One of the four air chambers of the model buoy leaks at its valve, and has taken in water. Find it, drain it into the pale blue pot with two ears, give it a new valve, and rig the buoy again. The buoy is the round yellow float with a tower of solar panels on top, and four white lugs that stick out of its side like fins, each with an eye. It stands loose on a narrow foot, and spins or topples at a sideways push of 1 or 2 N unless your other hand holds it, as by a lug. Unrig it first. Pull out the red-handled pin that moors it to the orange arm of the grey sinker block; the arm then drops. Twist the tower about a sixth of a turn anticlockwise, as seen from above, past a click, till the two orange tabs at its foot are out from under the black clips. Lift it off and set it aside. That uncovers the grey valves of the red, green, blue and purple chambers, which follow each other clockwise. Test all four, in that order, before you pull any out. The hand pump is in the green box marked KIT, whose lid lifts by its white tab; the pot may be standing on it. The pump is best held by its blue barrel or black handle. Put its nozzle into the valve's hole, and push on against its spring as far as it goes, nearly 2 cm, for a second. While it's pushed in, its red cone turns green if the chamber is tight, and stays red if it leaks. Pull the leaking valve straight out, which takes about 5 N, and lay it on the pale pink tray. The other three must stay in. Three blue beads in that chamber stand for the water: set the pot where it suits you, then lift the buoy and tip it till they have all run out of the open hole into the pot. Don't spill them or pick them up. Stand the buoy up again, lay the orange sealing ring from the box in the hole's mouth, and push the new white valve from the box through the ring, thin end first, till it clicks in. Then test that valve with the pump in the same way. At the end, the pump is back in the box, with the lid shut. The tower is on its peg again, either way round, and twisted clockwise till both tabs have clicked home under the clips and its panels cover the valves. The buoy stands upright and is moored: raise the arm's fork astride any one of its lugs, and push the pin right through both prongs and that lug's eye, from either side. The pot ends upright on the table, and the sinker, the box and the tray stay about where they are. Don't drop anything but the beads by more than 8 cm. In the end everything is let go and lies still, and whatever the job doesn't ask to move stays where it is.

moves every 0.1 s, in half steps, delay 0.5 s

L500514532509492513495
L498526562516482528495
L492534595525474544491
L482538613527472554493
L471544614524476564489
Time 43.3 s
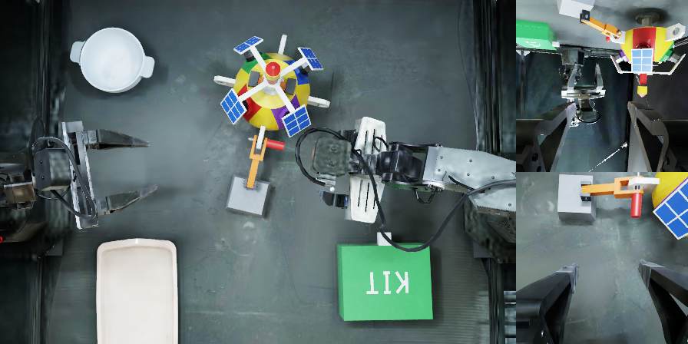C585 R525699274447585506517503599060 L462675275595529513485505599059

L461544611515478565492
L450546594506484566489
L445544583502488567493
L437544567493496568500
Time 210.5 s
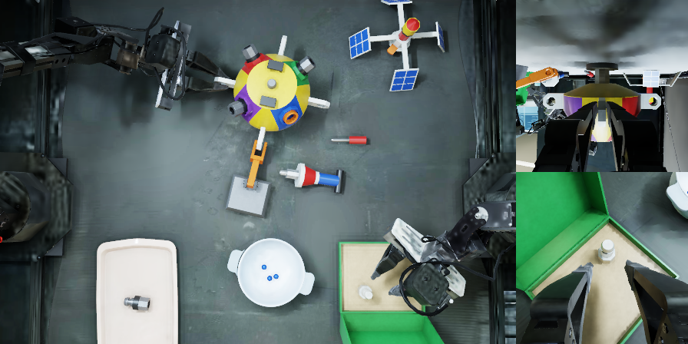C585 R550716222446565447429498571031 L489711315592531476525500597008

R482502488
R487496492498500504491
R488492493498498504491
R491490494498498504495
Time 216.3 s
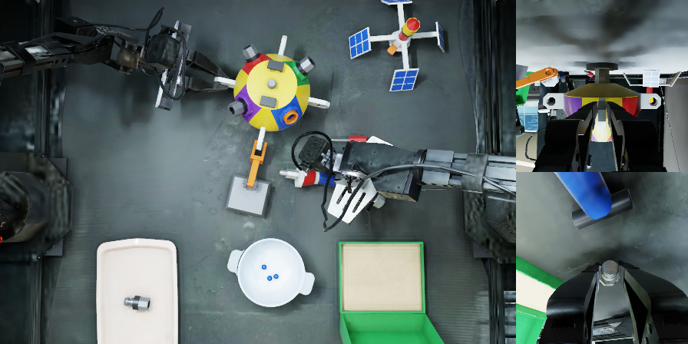C585 R555727264528594482554500584017 L489711315592531476525500597008

hold
hold
R500488500505500504500
R502476499511498509500
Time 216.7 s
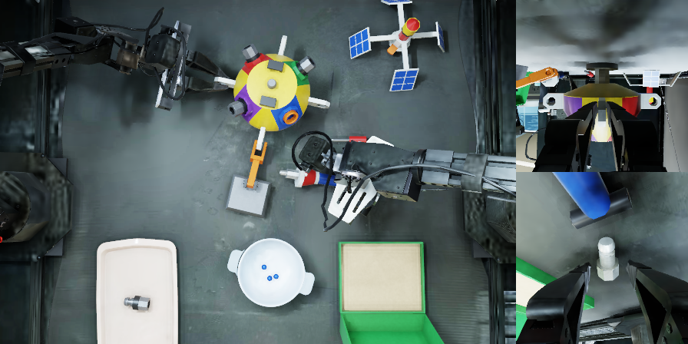C585 R555727264529594483554499584035 L489711315592531476525500597008

R503470498532494519500
R506470498553492525500
R506474494561488536500
R508478494560484542500
R509484496552484552500
R511486495545482556500
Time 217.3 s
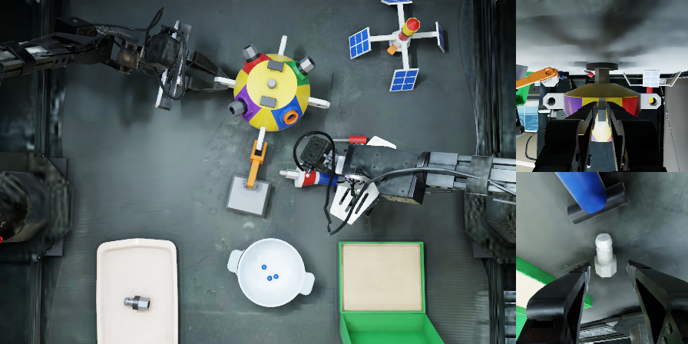C585 R556725265526596490554494584035 L489711315592531476525500597008

R512490492531478564500
R513494491520476566500
R515498490506478559500
R514500485498478550500
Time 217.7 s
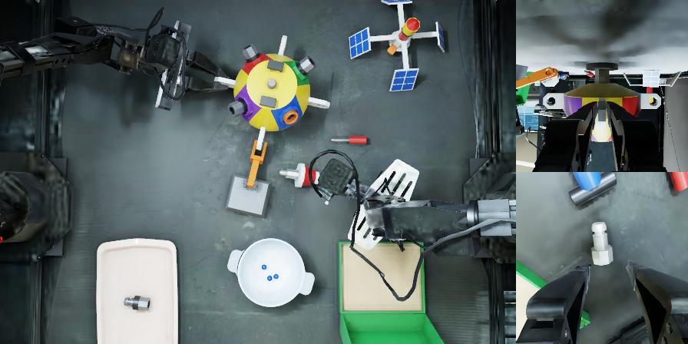C585 R557721265503596526553477581035 L489711315592531476525500597008

R517504489494482533500
R515506490493486522500
R509506496497492509500
R503504498
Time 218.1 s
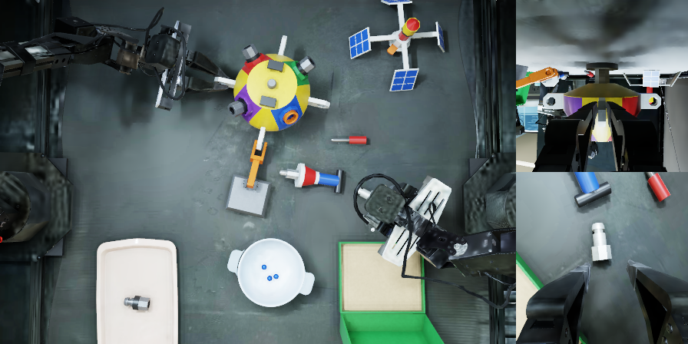C585 R557719263463585537553487583035 L489711315592531476525500597008

R503504501
R504504499
R504506499
R503504501
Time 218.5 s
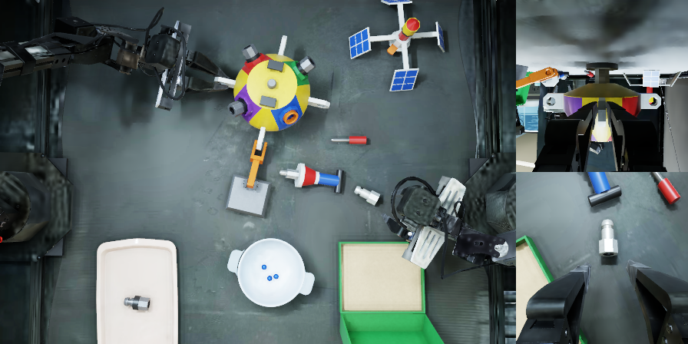C585 R559719261447579530549500587035 L489711315592531476525500597008

R503504501
R503504501
R503504501
hold
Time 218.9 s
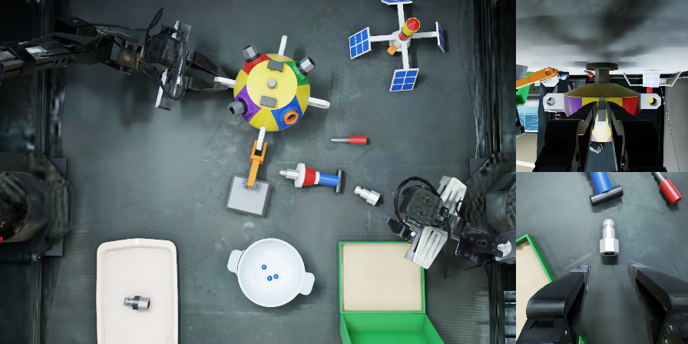C585 R559719261446579530548500588035 L489711315592531476525500597008

hold
hold
hold
R490512507
R480524513
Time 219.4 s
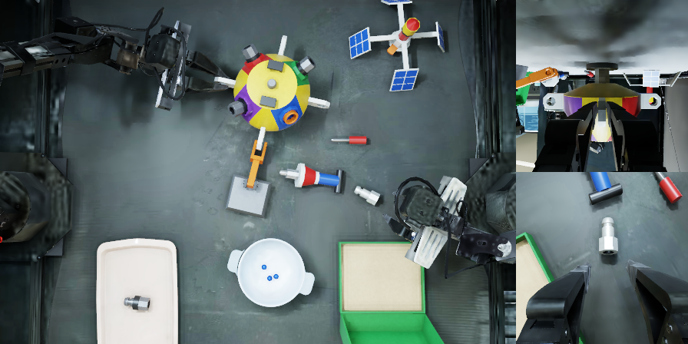C585 R559720261446579530548499588035 L489711315592531476525500597008

R476532518
R477532520
R481526515
R482520512
R485512510
R490508510
R490500507
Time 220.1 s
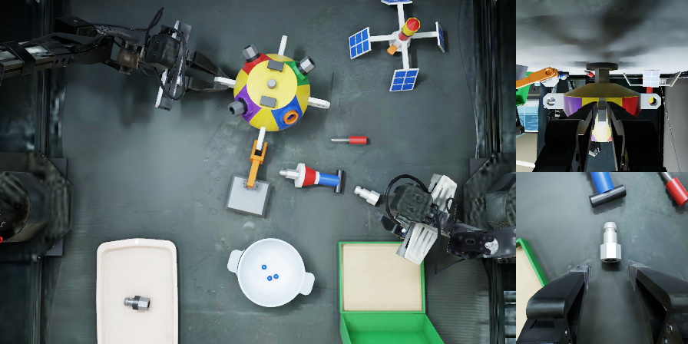C585 R556725263446579529548500588035 L489711315592531476525500597008

R492498506
R493496504
R492494503
R493494504
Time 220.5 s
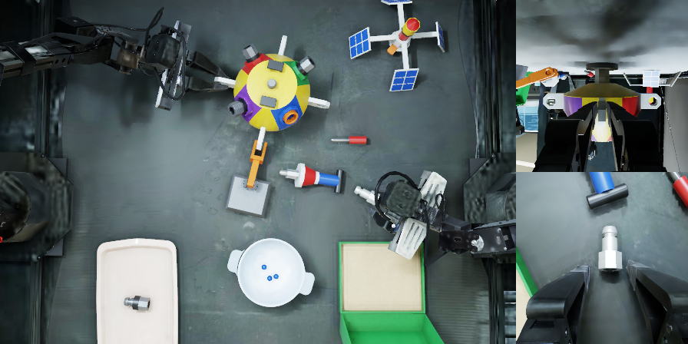C585 R554728264447580529547499588035 L489711315592531476525500597008

R493494504501504502494
R493494504501504502494
R497496502
hold
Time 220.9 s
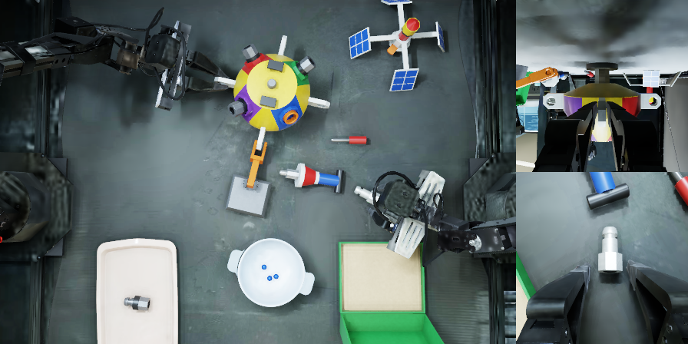C585 R554729264447580529546499589035 L489711315592531476525500597008

hold
hold
R502500499500500500470
R501498497500498500470
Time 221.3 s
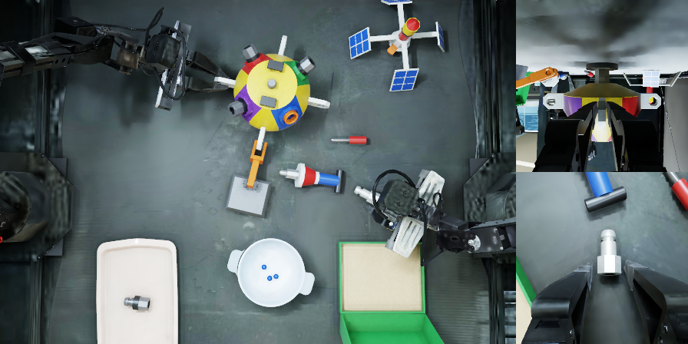C585 R553728265447579530548499588030 L489711315592531476525500597008

R502500499500500500478
R500498500500500500478
R499498498500500500478
hold
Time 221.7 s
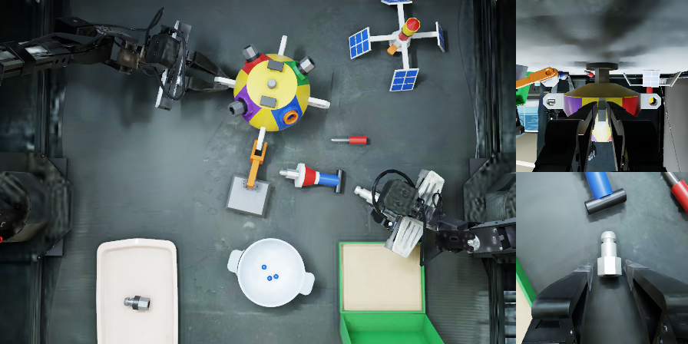C585 R553728265447579530549499587023 L489711315592531476525500597008

hold
hold
R497486499
R497472502501500502490
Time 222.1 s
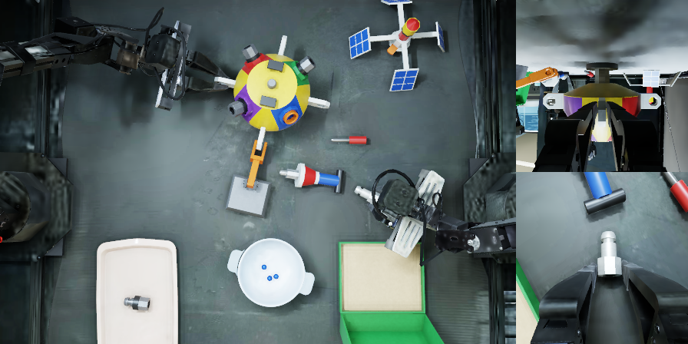C585 R553728265447579531549498587023 L489711315592531476525500597008

R498450501
R501436502
R479426512496518498490
R459422525495530496490
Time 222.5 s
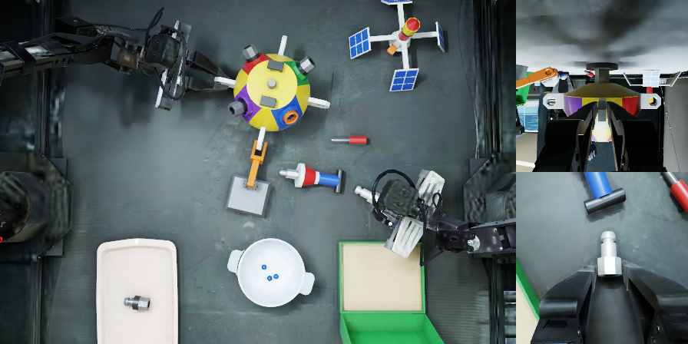C585 R553728265447579531548498588023 L489711315592531476525500597008

R429420548489550488490
R409420569487562480490
R398428574474566472490
R392430568463562470490
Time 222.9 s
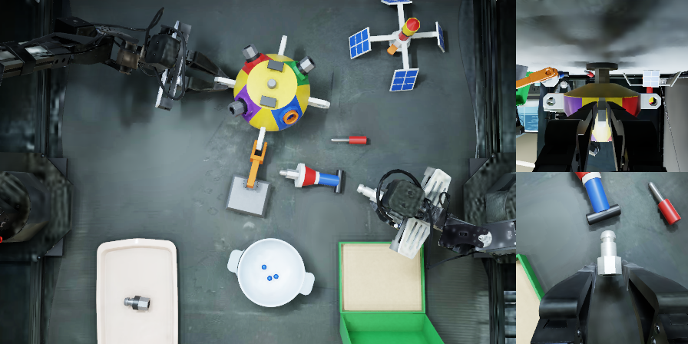C585 R553718266447578532548496588023 L489711315592531476525500597008

R402448562458546478490
R413466557458532485490
R438490547474518494490
R459508542487510499490
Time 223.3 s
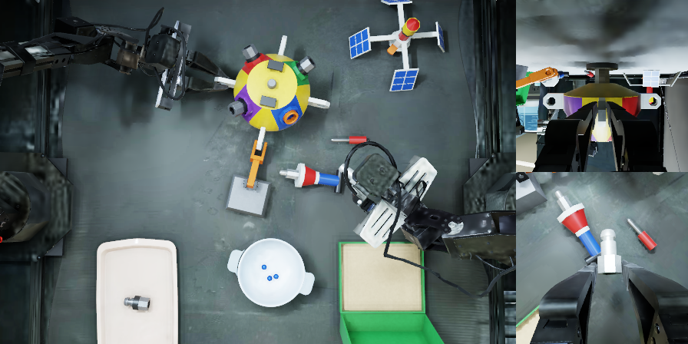C585 R539703275469586541572494569023 L489711315592531476525500597008

R474510530
R482506524
R490502517
R492496513
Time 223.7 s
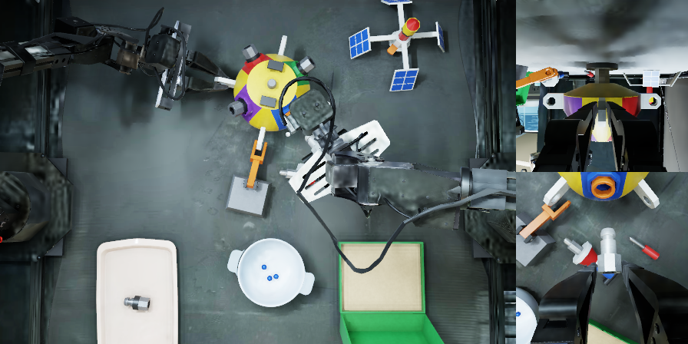C585 R527697283487595527584496554023 L489711315592531476525500597008

R494496509
R494494509
R494494509
R494496509
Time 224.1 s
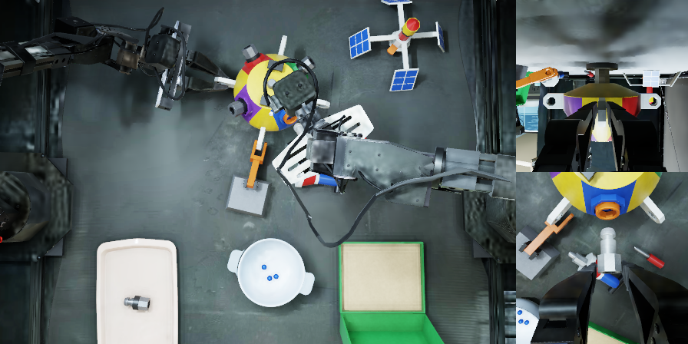C585 R523699287489597524585497552023 L489711315592531476525500597008

R496496508
R496496505
R499500503
hold
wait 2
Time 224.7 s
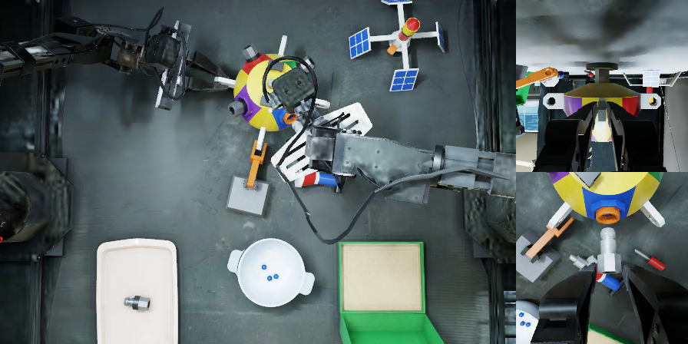C585 R523699287488596524586498551023 L489711315592531476525500597008

hold
R499502503
R500506507499498498490
R498508508
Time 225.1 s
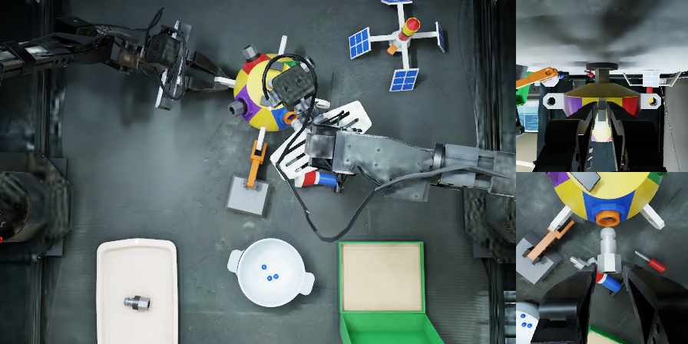C585 R522699288488596524586498551023 L489711315592531476525500597008

R498508508
R494506506
R496504505
R494502506
R496502505
R494502506
R493502504
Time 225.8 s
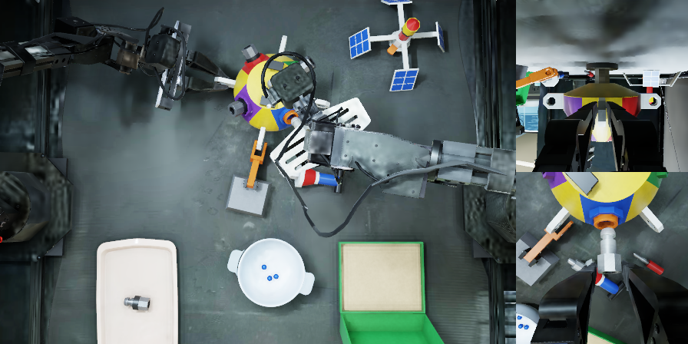C585 R522700289489597523585498552023 L489711315592531476525500597008

R493502504
R496502505
R496502505
R494502506
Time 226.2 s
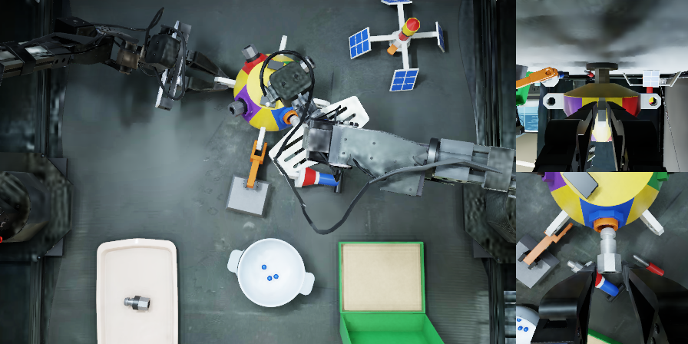C585 R522701290489597523585498552023 L489711315592531476525500597008

R494504509
R491506511
R492508513
R490508514
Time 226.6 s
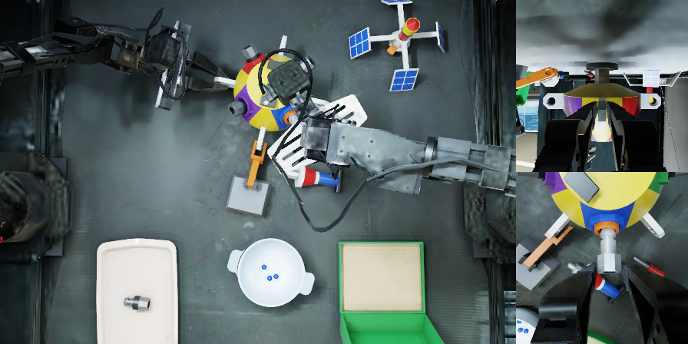C585 R521701291489597523585498552023 L489711315592531476525500597008

R493506512
R491504511
R492506513
R492506513
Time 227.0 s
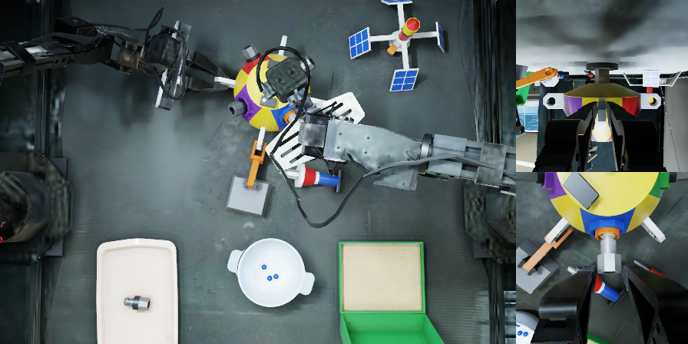C585 R521702292489597523585497552023 L489711315592531476525500597008

R495506513
R493504514
R493504512
R495504513
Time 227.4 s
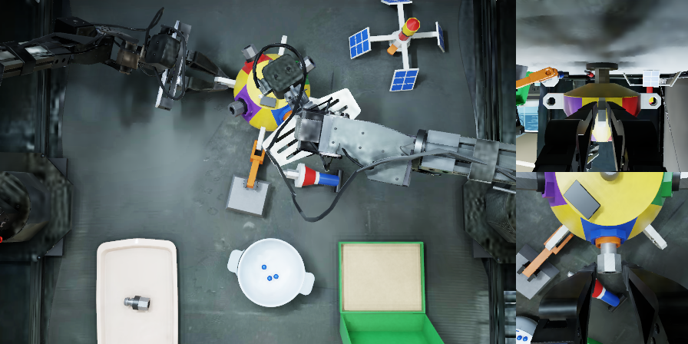C585 R519703293488597523585498552023 L489711315592531476525500597008

R495504511
R493502512
R495506513
R492506513
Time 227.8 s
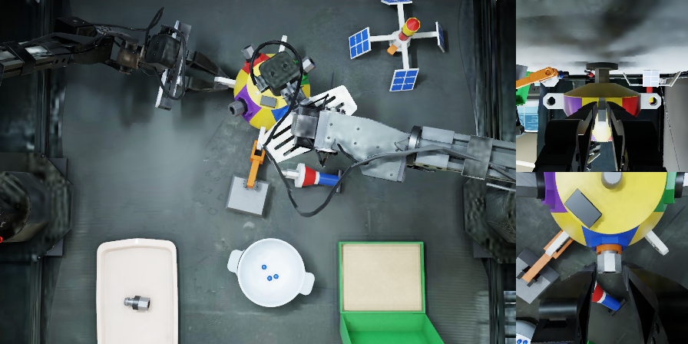C585 R518704295489597523585498552023 L489711316592531476525500597008

R500500500
R500500500 L502500496
L504500495
L502500496
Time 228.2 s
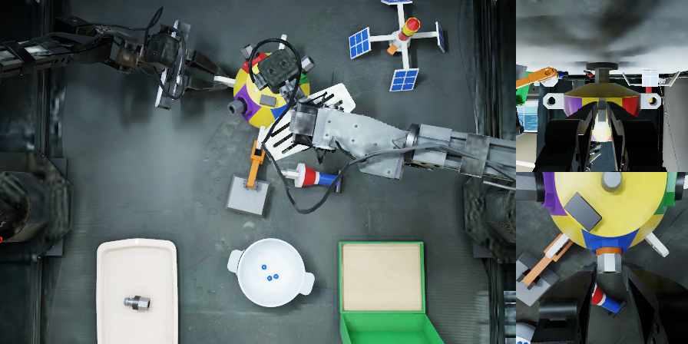C585 R518705296489597523585498552023 L488711316592531476525500597008

R499500498500498500516 L502500496
R499500498500498500516 L502500496
R499500498500500500514 L504500495
hold
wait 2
